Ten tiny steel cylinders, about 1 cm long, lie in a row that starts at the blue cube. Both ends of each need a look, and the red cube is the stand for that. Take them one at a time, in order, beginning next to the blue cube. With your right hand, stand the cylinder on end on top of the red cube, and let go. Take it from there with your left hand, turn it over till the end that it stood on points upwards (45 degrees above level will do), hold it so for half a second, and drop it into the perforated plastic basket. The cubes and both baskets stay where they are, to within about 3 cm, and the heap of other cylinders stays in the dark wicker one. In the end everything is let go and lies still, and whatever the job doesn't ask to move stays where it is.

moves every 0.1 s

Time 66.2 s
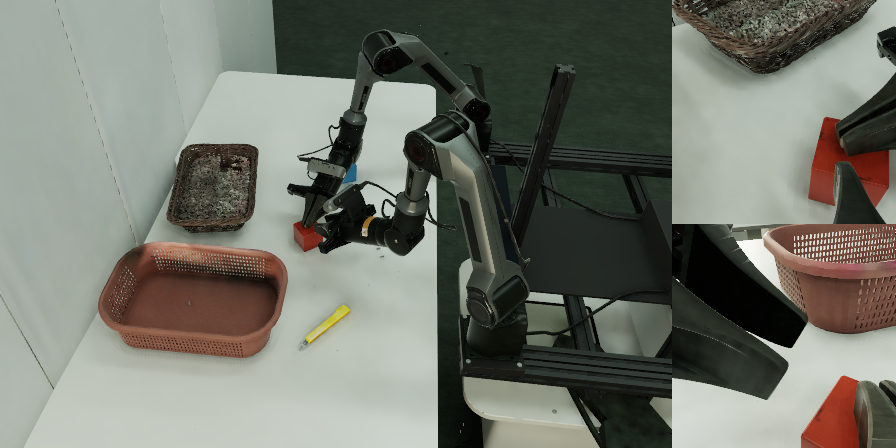C544 R484732486461524411409502541003 L493726482431544558565501576030

R499498500
R499498500
R499498500
R499498500
hold
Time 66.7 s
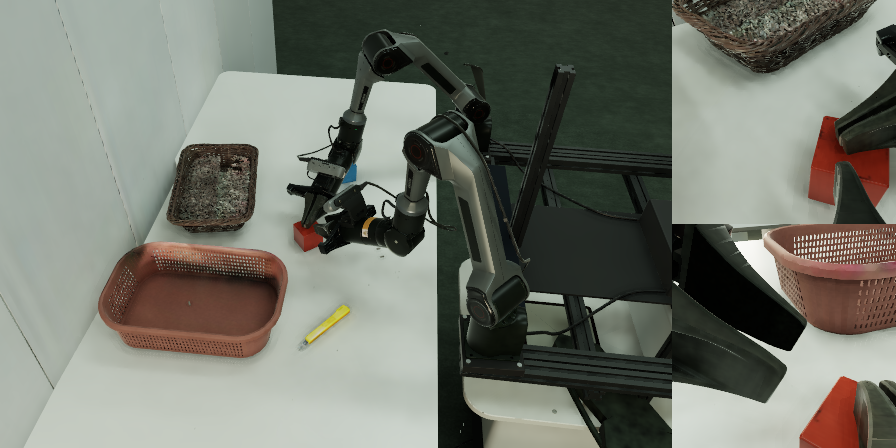C544 R484732486461524411409502541003 L493726482431544558565501576030

hold
hold
hold
R500494500500500500520
R500490500500500500520
R500487500501500499510
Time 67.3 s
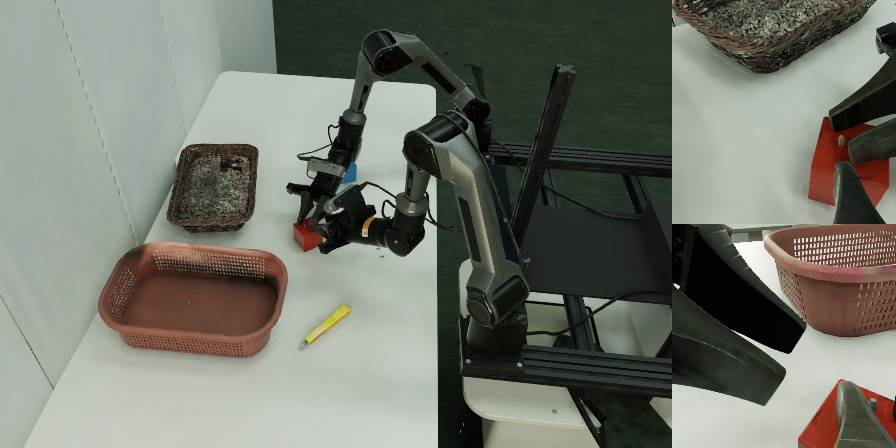C544 R484731486461524411408501540022 L493726482431543558565501576030

R501485501
R507483513506501496500 L492501505501497501500
R513481524510501494500 L484503510502495503500
R514481530511501493500 L479502513503495504500
R514488529512502493500 L478503513502495504500
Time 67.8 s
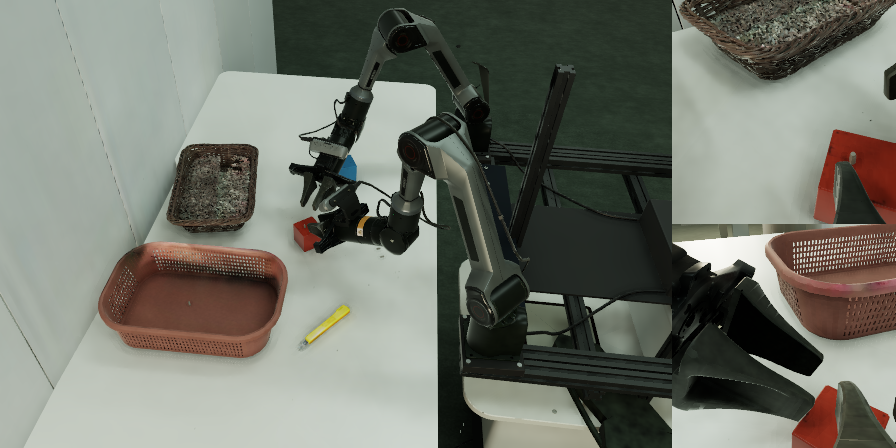C544 R486722493462532413408500540022 L489728485427541555561501579030

R513495526512502493500 L480504513502495503500
R512499522511503494500 L482505511501496502500
R509501519509503495500 L486504509501497502500
R506501512506502496500 L490506506501498502500
R504502507503502497500 L493507504
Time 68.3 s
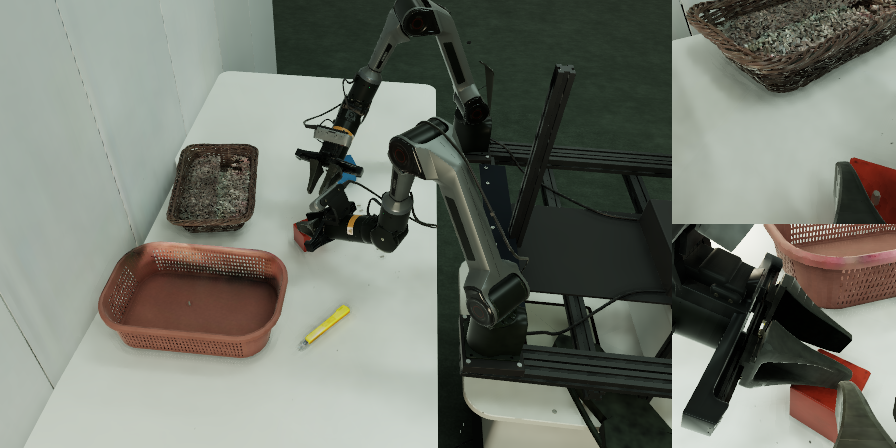C544 R489720500463543418409500541022 L483731489424538552557501582030

R503502504502502498500 L496506503
R502499501500501499500 L497503503501499502500
R500496498498500499500 L497501502
R499494496496500500500 L498501502
R499493495496499500500 L498500501
